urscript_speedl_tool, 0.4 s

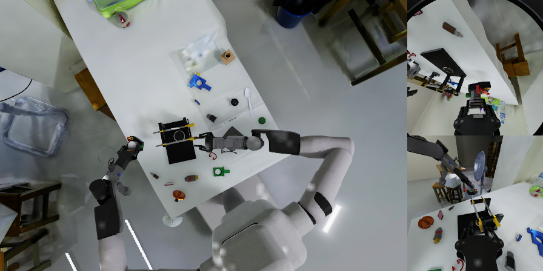R -36 1163 35, -93 36 3, 3 -2 100, 27. L -327 1174 17, 26 66 71, -96 24 13, 40. Camera 1318, -1 100 5, 100 1 0

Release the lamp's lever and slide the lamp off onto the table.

speedl(in_tool([-0.031, 0.030, -0.046, 0.32, -0.20, -0.09]), a=5) # right
rq_move(157) # right
speedl(in_tool([0.031, -0.026, 0.077, -0.21, 0.07, 0.31]), a=5) # left
rq_move(255) # left
